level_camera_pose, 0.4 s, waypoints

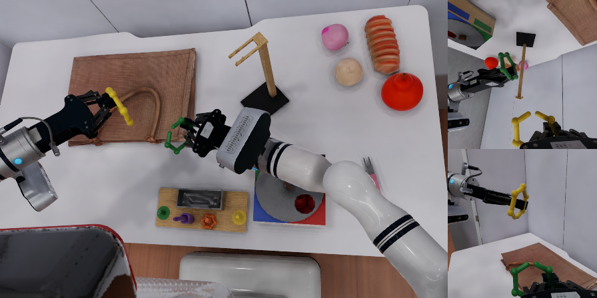R -208 611 220, -85 29 44, 47 4 88, 7. L -315 504 238, 77 28 57, -62 15 77, 7. Camera 831, -21 94 26, 98 22 0
R448653305415529544547504588007 L421626310577528557438515577007

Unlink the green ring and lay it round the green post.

R433663297423562518529507596000 L404635309567565536444512582000
